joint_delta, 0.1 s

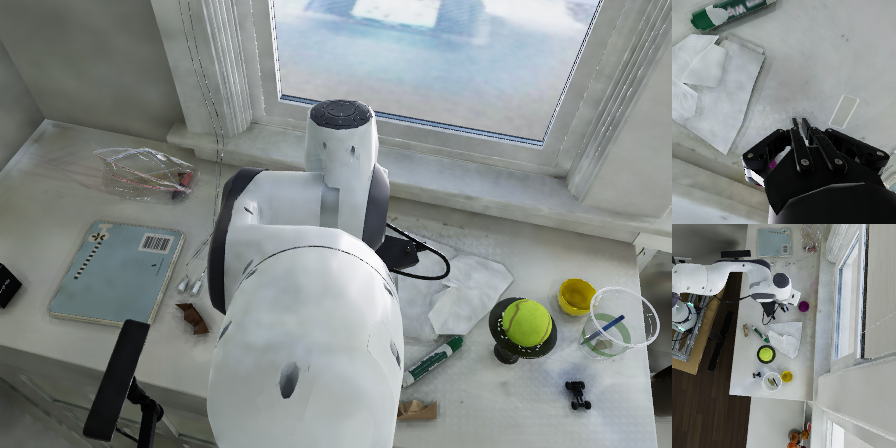R joints 3 5 17 -120 -4 126 -20, 523 187 24, -2 -2 -100, -70 72 0, 14. Camera 124 8 761, 54 25 -80, 44 -90 1

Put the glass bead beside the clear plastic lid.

R497487501470514534478487
